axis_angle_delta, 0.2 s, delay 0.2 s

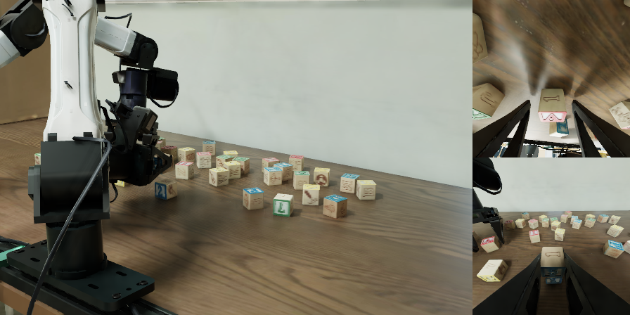R 335 -54 72, 98 0 -21, 0 -100 -1, 30. L 425 126 21, -22 -12 -97, 51 -86 -1, 60. Camera -368 -766 341, 77 59 -25, 61 -79 1

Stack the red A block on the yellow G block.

right position: 0.5 -0.2 -1.1; rotation: -0.82 0.56 0.06 1.6; gripper: 1.9
left position: 0.0 0.0 0.0; rotation: 0.67 0.33 0.66 0.1; gripper: 6.0
